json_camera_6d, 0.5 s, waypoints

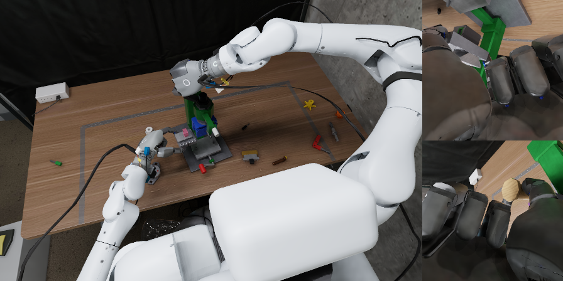R -80 -183 844, -19 -36 91, 97 -20 12, 16, tips -59 -151 230, -57 -177 231, -30 -144 134, -9 -147 131, 10 -154 122. L -121 10 992, 62 16 77, -44 -74 51, 57, tips -67 136 225, -68 208 227, -30 153 127, -9 155 124, 10 161 115. Camera 993, 0 -54 -84
{"right": {"position": [-0.080, -0.183, 0.844], "rotation": [-0.140, -0.911, -0.388, 0.972, -0.201, 0.120], "gripper": 0.016, "thumb": [-0.059, -0.151, 0.230], "index": [-0.057, -0.177, 0.231], "middle": [-0.030, -0.144, 0.134], "ring": [-0.009, -0.147, 0.131], "little": [0.010, -0.154, 0.122]}, "left": {"position": [-0.121, 0.010, 0.992], "rotation": [-0.654, 0.652, 0.385, -0.439, -0.741, 0.508], "gripper": 0.057, "thumb": [-0.067, 0.136, 0.225], "index": [-0.068, 0.208, 0.227], "middle": [-0.030, 0.153, 0.127], "ring": [-0.009, 0.155, 0.124], "little": [0.010, 0.161, 0.115]}}

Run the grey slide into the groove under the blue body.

{"right": {"position": [-0.081, -0.183, 0.844], "rotation": [-0.141, -0.912, -0.386, 0.972, -0.202, 0.122], "gripper": 0.005, "thumb": [-0.059, -0.150, 0.230], "index": [-0.057, -0.176, 0.231], "middle": [-0.030, -0.144, 0.134], "ring": [-0.009, -0.147, 0.131], "little": [0.010, -0.154, 0.122]}, "left": {"position": [-0.112, 0.008, 0.996], "rotation": [-0.644, 0.661, 0.385, -0.448, -0.734, 0.511], "gripper": 0.013, "thumb": [-0.067, 0.136, 0.225], "index": [-0.069, 0.208, 0.227], "middle": [-0.030, 0.153, 0.127], "ring": [-0.009, 0.155, 0.124], "little": [0.010, 0.161, 0.115]}}
